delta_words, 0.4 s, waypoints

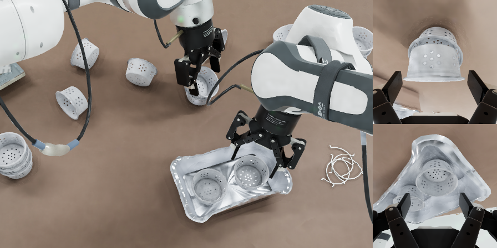R 188 800 345, -20 90 -38, 89 1 -45, 80. L 99 809 550, 25 91 -32, 58 12 81, 87. Camera 867, 6 88 48, 100 -7 0

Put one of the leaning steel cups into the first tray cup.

R right 19 up 44 away 51 tipaway 6 ccw 13 tipleft 5 open 7 L right 1 up 13 near 1 tipaway 0 close 60
